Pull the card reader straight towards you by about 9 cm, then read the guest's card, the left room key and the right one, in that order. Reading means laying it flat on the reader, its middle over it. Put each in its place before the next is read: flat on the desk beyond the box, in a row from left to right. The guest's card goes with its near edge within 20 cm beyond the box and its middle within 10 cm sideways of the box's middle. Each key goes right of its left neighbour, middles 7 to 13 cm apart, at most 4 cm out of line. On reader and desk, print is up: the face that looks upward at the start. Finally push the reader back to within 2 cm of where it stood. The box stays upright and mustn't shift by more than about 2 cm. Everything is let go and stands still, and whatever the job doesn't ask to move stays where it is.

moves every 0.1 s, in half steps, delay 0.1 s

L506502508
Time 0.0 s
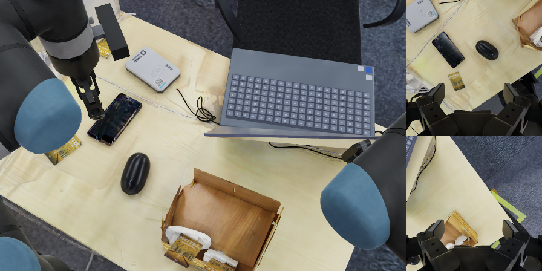C562 R564674309500600501538501408085 L450674360498600501537502407085

L523510533500492500500
L546522569500484500500
L565542606500476500500
L574564638499472498500
L573592663497468499500
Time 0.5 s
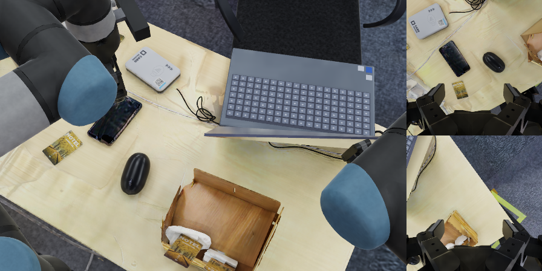C562 R564674309500600501538501408085 L458679374499600501546502411085

L565618678497466499500
L550642681498464501500
L532656672499466498500
L515660654499468498500
L502652629499474498500
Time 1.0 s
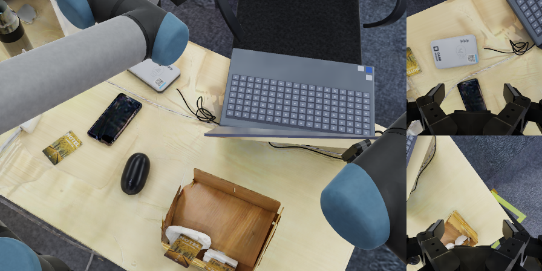C562 R564674309500600501538501408085 L471707413500600501568500426085

L494624595498478501500
L491582558498486501500
L494538523498494501500
L496514506
L497504499
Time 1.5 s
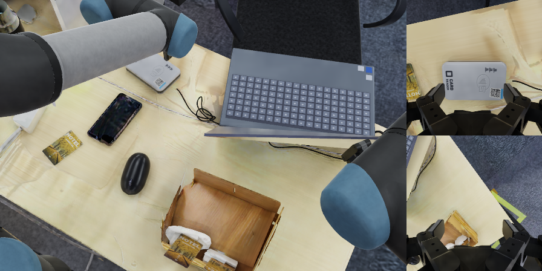C562 R564674309500600501538501408085 L470727429500600500576500435085

L497504499
L499504498
L499504498
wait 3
L513520521
L539558559
L549576576
L534552550
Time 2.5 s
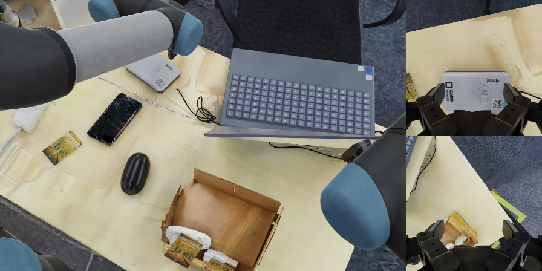C562 R564674309500600501538501408085 L474733435500600500576500435085

L511516517
hold
hold
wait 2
L500500500500500500485
L500502500500500500485
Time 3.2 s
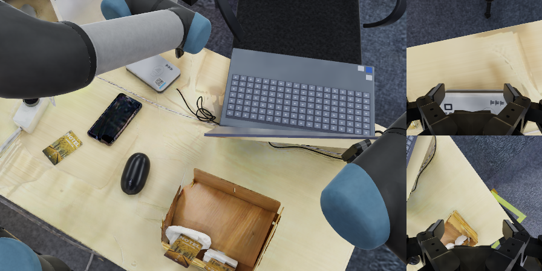C562 R564674309500600501538501408085 L477738439500600500576500435085

L500504500500500500485
L500506500
L500508500
L500508500
L499510498
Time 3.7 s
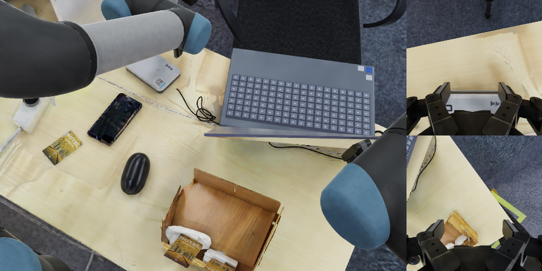C562 R564674309500600501538501408085 L477738440500600500576500435070

L499510498
L499510498
L499510498
L499510498
L499510498
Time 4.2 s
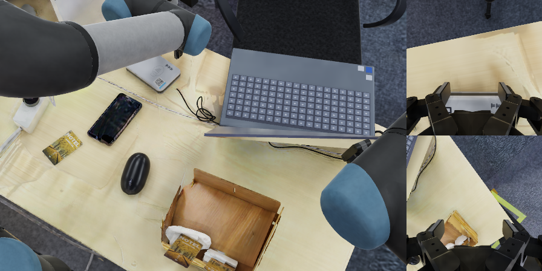C562 R564674309500600501538501408085 L477739440500600500576500435070

L499510498
L498510496
L498510496
L498510496
L499510498
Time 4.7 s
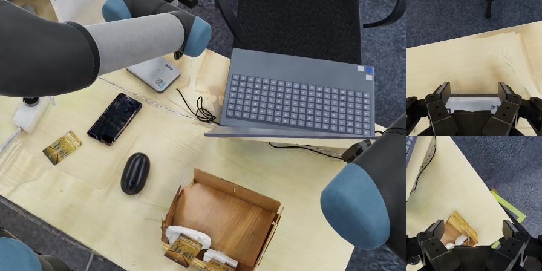C562 R564674309500600501538501408085 L477741440500600500576500435070

L498510496
L498512496
L498512496
L498510496
L498510496
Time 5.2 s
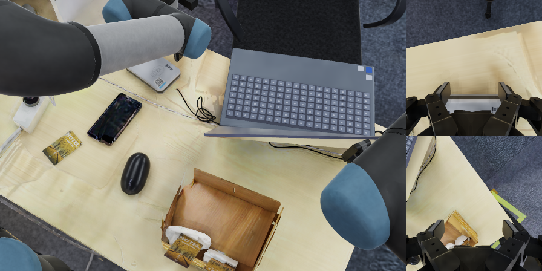C562 R564674309500600501538501408085 L477742440500600500576500435070

L498508496
L498508496
L498508496
L497510495
L496510496
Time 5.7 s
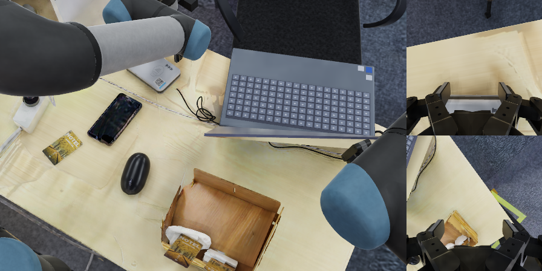C562 R564674309500600501538501408085 L477743439500600500576500435070

L496510496
L496510497
L497510495
L497508495
L495506494
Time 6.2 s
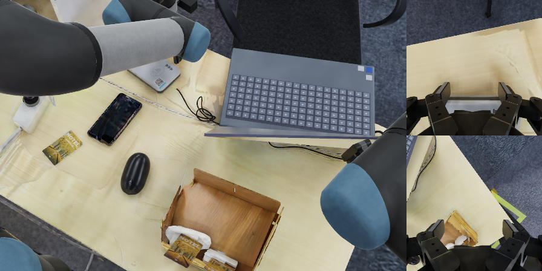C562 R564674309500600501538501408085 L476744439500600500576500435070

L495504494
L495504494
L496502493
L497500495
L497500495
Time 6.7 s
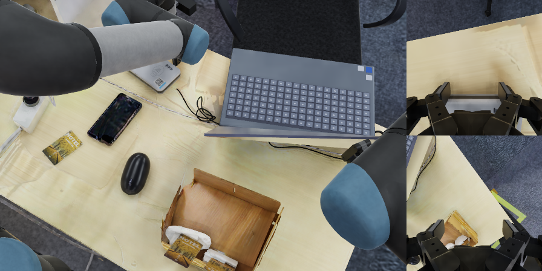C562 R564674309500600501538501408085 L475745438500600499576500435070

L498498496
L497498495502498499500
L496496493
L496496493
L499494494500498500500
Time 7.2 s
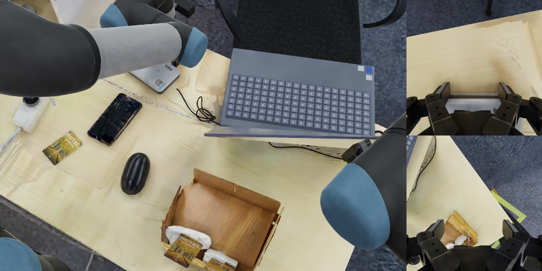C562 R564674309500600501538501408085 L475746437500600500577500436070

L499494494
L499494494
L499494494500498500500
L499496494
L499496494
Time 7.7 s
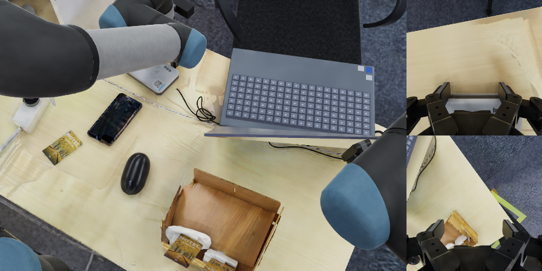C562 R564674309500600501538501408085 L474746436500600499578500437070

L499496494502498499500
L501494493
L500494491
L500494491500498500500
L499496494
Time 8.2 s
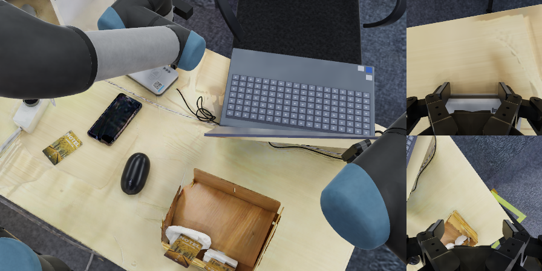C562 R564674309500600501538501408085 L474746435500600500579500438070

L499496494
L499496494
L498494492500498500500
L501494493
L500496491502496499500
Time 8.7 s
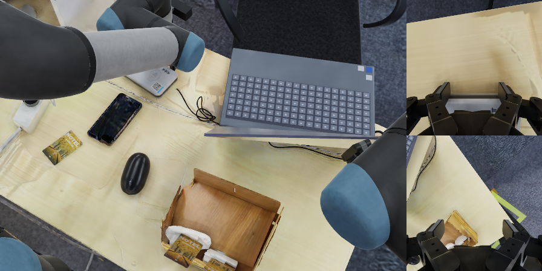C562 R564674309500600501538501408085 L473746434500600499579500439070

L501496493
L498496492
L499494494
L499496494500498500500
L501496493
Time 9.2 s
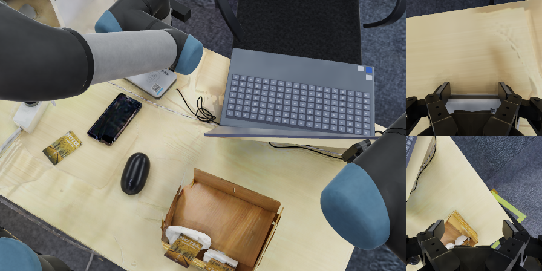C562 R564674309500600501538501408085 L473746433500600500580500441070

L501496493
L500496491500498500500
L499494494
L499496494
L499496494500498500500
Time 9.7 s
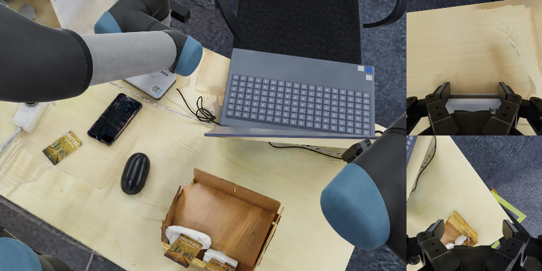C562 R564674309500600501538501408085 L473746431500600499581500442070

L498496492
L500494491
L500496491502498499500
L501496493
L499496494
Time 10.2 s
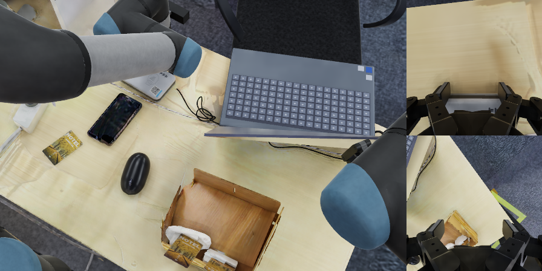C562 R564674309500600501538501408085 L472746430500600499582500443070

L499494494
L498496492500498500500
L498496492
L499496494
L501494493500498500500
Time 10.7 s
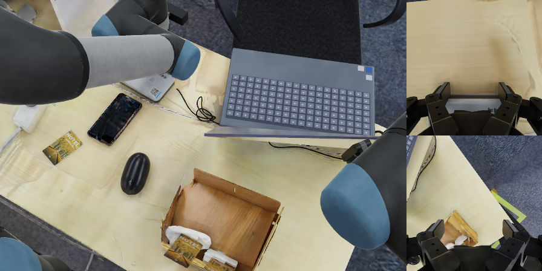C562 R564674309500600501538501408085 L472746429500600499583500444070

L501496493
L500496491
L498496492
L501494493502498499500
L501496493
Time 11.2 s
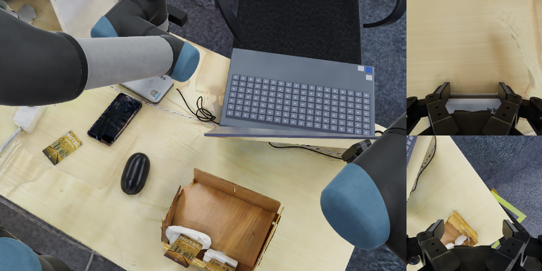C562 R564674309500600501538501408085 L471746428500600499584500445070

L501496493
L498496492500498500500
L499494494
L499496494
L501496493
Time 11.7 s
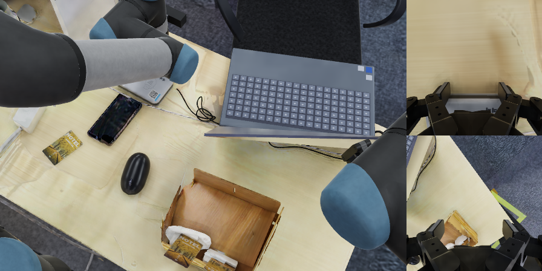C562 R564674309500600501538501408085 L471746427500600500585500447070

L500496491
L500496491
L499496494
L501496493
L501496493
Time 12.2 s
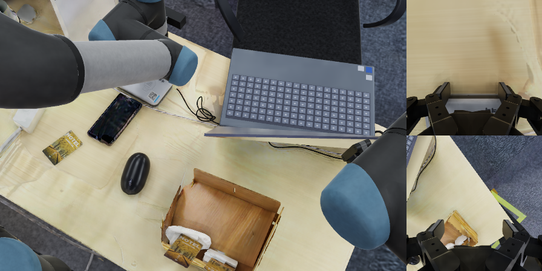C562 R564674309500600501538501408085 L471746426500600499585500447070

L500496491
L500496496
L502496495
L502496495
L501496493
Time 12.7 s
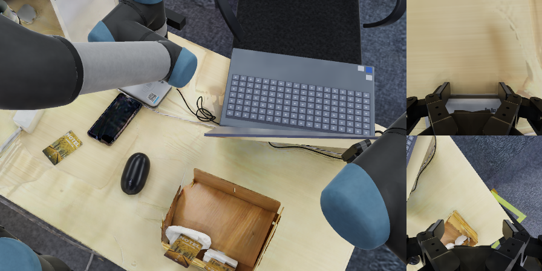C562 R564674309500600501538501408085 L471746425500600499585500447070

L499494494
L500496491
L501496493
L501496493
L500496496
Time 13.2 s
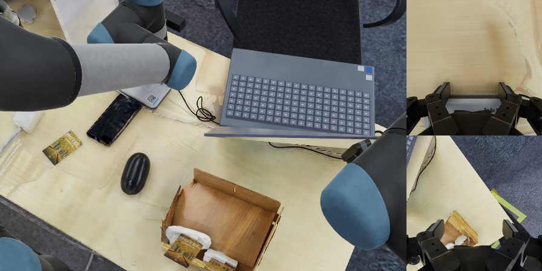C562 R564674309500600501538501408085 L470746424500600499585500447070

L500496496
L501496497
L501496497
L501496497
hold
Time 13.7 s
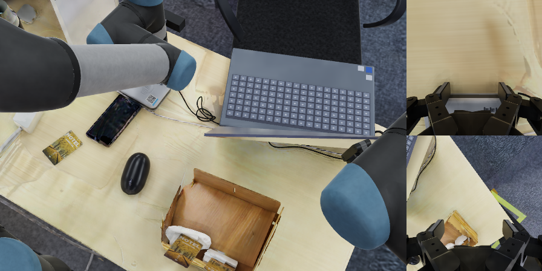C562 R564674309500600501538501408085 L470745423500600500585500447070

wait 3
L497500495
L496500491
L494500487
L496500488
L497500490
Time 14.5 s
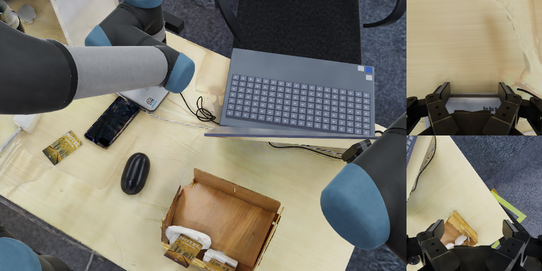C562 R564674309500600501538501408085 L470745421500600500585500447070

L498500492
L497500495
hold
hold
hold
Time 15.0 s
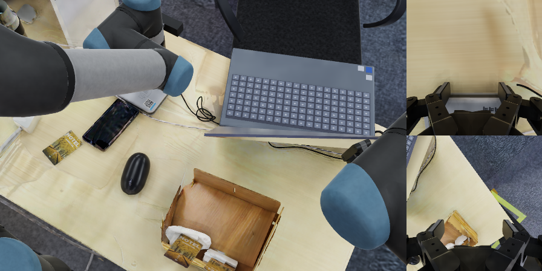C562 R564674309500600501538501408085 L469745420500600500585500447070

L502498504
L504496507
L502476508
L500460509
L480438492500500500487
L462428474500500500487
L441424449500500500488
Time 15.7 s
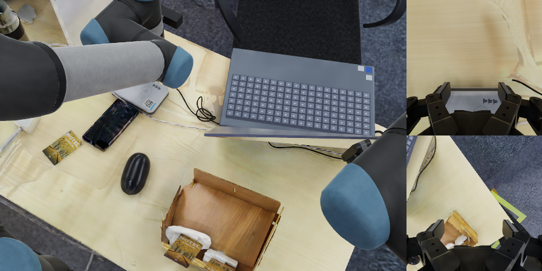C562 R564674309500600501538501408085 L468737420500600500585500447063

L433428437
L425432430
L425432430500502500500
L425432430
L425432430
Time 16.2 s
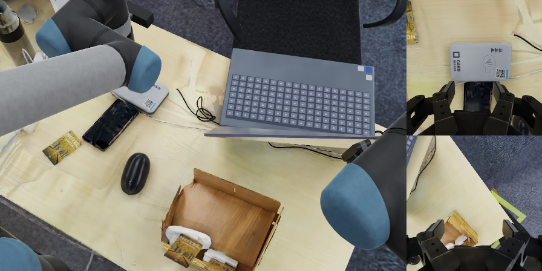C562 R564674309500600501538501408085 L453721405500600500584500446057

L438446444
L452460457
L476482479
L488492490
hold
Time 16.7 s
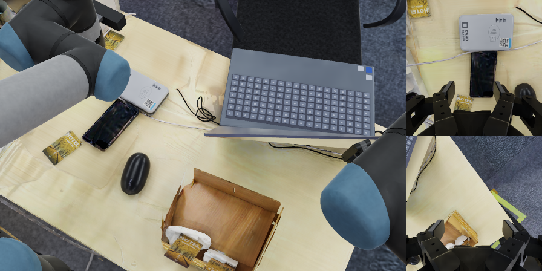C562 R564674309500600501538501408085 L442711395500600500584500446057

hold
L481512489500504500500
L441540463500512500500
L390574423500524500500
L358596390500530500500
L352602371500532500500
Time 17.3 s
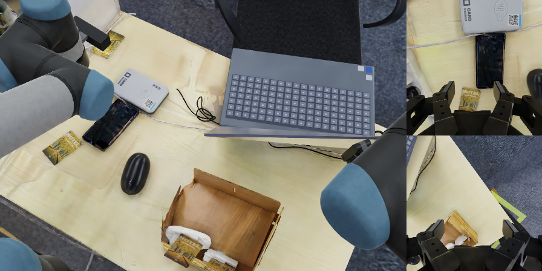C562 R564674309500600501538501408085 L430720386500600500579500438057

L375590377500528500500
L417564410500520500500
L462528456500510500500
L490508489
hold
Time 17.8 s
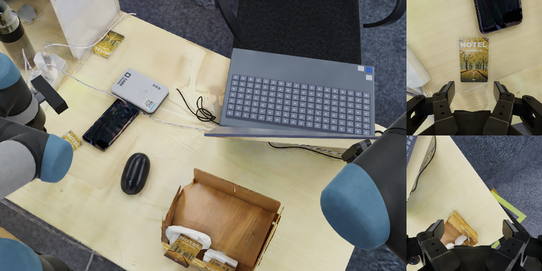C562 R564674309500600501538501408085 L409735366500600499567500426057

hold
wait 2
L499520503
L501558502
L500574500
L499552498
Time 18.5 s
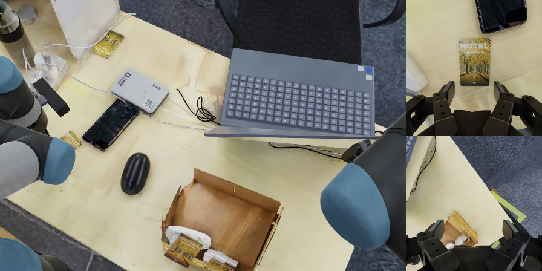C562 R564674309500600501538501408085 L409740366500600500567500426057

L499516498
hold
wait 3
L500502500
L500504500
L500506500
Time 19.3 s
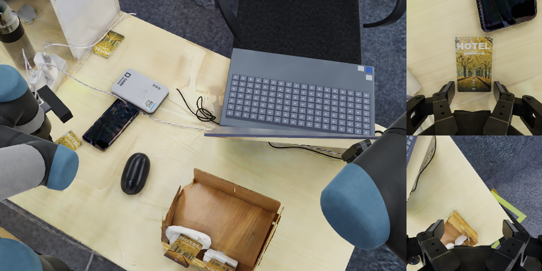C562 R564674309500600501538501408085 L409744366500600500567500426057

L500506500
L500504500
L500504500
L500504500
L500506500
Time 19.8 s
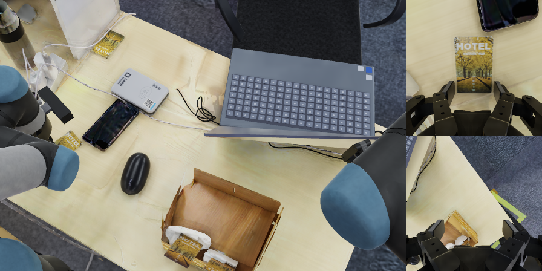C562 R564674309500600501538501408085 L409745366500600500567500426057

L500506500
L500506500
L500504500
L500500500
hold
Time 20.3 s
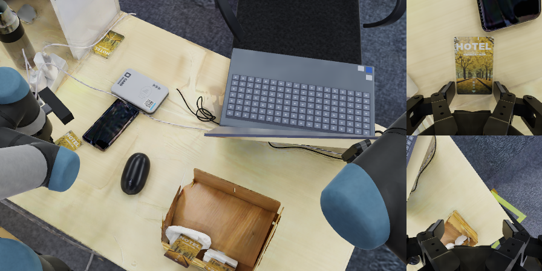C562 R564674309500600501538501408085 L409746366500600500567500426057

hold
hold
hold
L500498500500500500493
L500498500500500500493
L500496500500500500493
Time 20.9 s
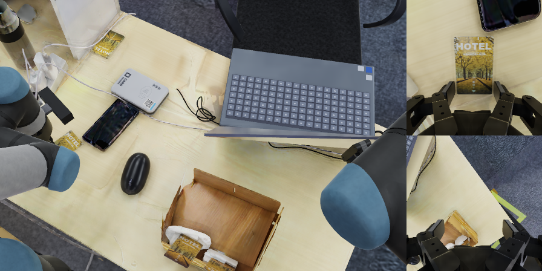C562 R564674309500600501538501408085 L409746366500600500567500426054

L499490498
L500500500
L500500500
hold
hold
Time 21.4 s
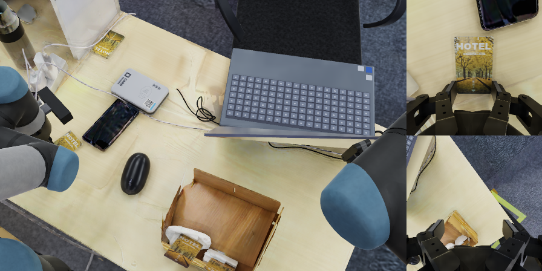C562 R564674309500600501538501408085 L409745366500600499567500426050

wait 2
L507478501500498500500
L514458502500494500500
L548432507502480499500
L577424511502468499500
L605418512502458499500
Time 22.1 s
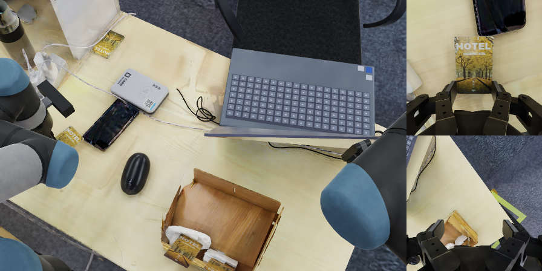C562 R564674309500600501538501408085 L414738366500600499573500431050

L609422512500456500500
L593436511500462500500
L574450510500470500500
L538474505502486499500
L518486504502494499500
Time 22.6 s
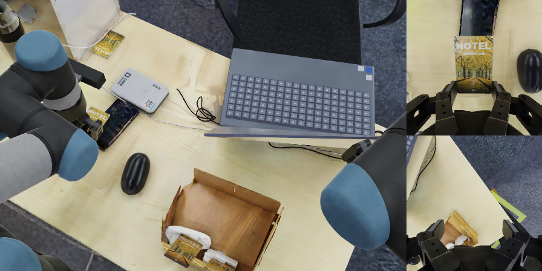C562 R564674309500600501538501408085 L433724368500600499589500455050

L501496502
hold
hold
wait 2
L513500513500498500500
L546506542500492500500
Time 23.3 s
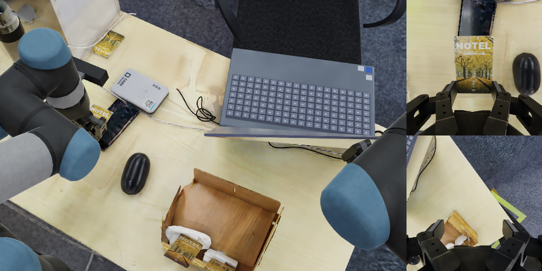C562 R564674309500600501538501408085 L435723368500600500590500456050

L587520579500484500500
L620540605500478500500
L632558611501476502500
L619566595501480502500
L583554563501486502500
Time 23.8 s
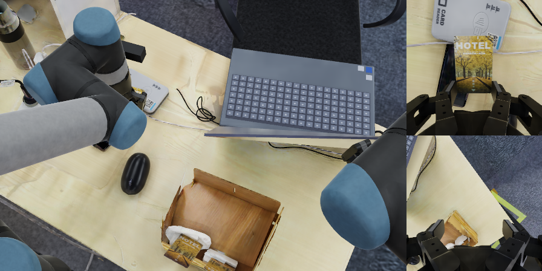C562 R564674309500600501538501408085 L456730387500600500595500468050

L539528529500494500500
L511508508
hold
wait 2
L502512504
L504524507497500499500
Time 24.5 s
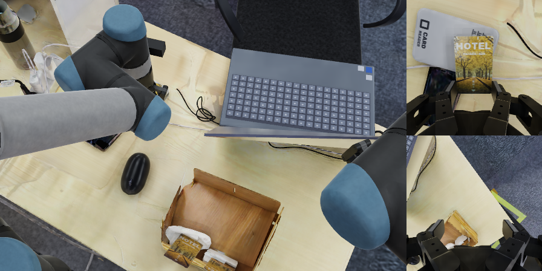C562 R564674309500600501538501408085 L464735393499600500596501472050

L503524505
L500516504
L498506501
L498506501
L500502500500500500517
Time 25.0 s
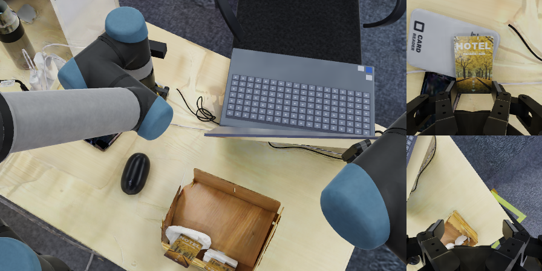C562 R564674309500600501538501408085 L464738394500600499596500472050

L499502498500500500517
L499502498500500500516
hold
L500502500513500496500
L500502500528500493500
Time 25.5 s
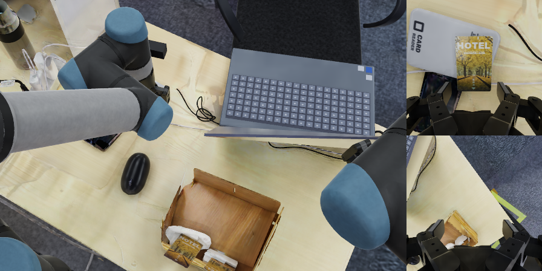C562 R564674309500600501538501408085 L464738394500600500596500472067

L499502498538500490500
L500500500538500490500
L499500498537500488500
L500500500537500488500
L499500498537500488500
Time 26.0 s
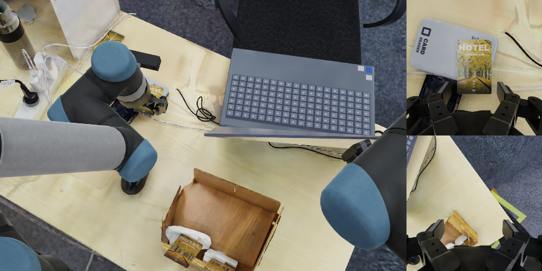C562 R564674309500600501538501408085 L464739394508596527596500473067

L499500498538500490500
L499502498538500490500
L499504498538500490500
L499504498538500490500
L499504498536500491500
